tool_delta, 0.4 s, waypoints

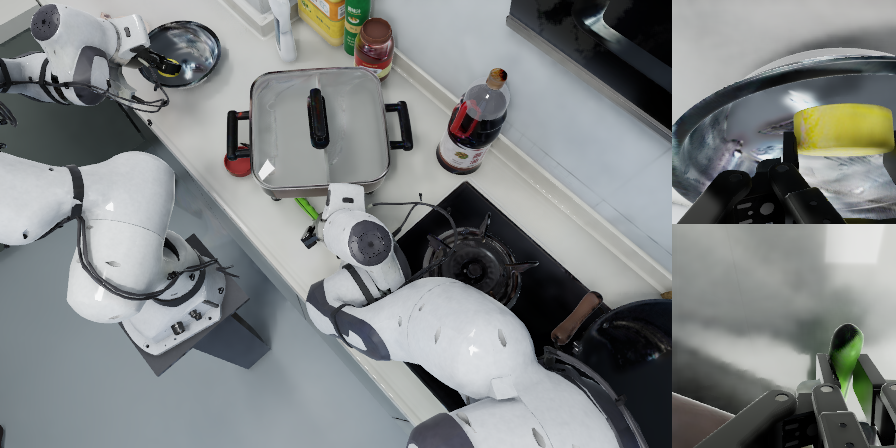R -36 948 380, -26 86 45, -76 11 -64, 16. L -420 920 792, 30 84 45, -84 1 54, 52. Camera 979, 0 93 36, 100 0 0

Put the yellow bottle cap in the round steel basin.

R505495497497499495484 L503501512500500500460
